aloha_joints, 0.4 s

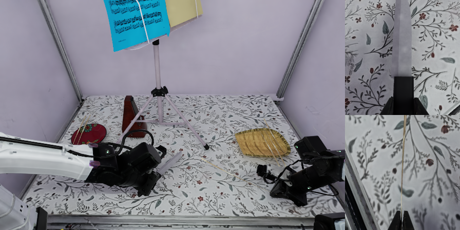R joints 6 55 26 -50 -24 -58, 144 -313 48, 13 42 -90, 92 -39 -5, 1. L joints -68 88 51 -26 -16 -27, 174 91 84, 43 -31 -85, -60 -80 -2, 24. Camera -177 8 663, 76 2 -65, 2 -100 -2
[-1.184, 1.528, 0.893, -0.453, -0.278, -0.473, 0.26, 0.104, 0.961, 0.451, -0.881, -0.424, -1.018, 0.01]

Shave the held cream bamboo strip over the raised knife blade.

[-1.128, 1.488, 0.685, -0.131, -0.236, -0.316, 0.00, 0.161, 0.911, 0.559, -0.916, -0.376, -0.843, 0.00]
